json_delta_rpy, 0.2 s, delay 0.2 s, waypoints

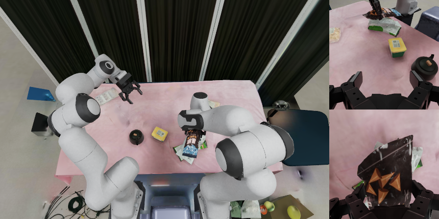R 329 -137 106, -24 0 -97, -23 -97 5, 78. L 536 227 196, -45 -63 -63, -82 58 0, 85. Camera -148 16 1190, 52 2 -85, 3 -100 -1

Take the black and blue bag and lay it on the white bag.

{"right": {"position": {"x": 6.9, "y": -0.1, "z": -6.9}, "rotation": {"roll": 0.0, "pitch": 0.4, "yaw": 0.1}}, "left": {"position": {"x": -0.7, "y": -0.2, "z": -0.1}, "rotation": {"roll": 0.1, "pitch": -0.4, "yaw": 0.1}}}
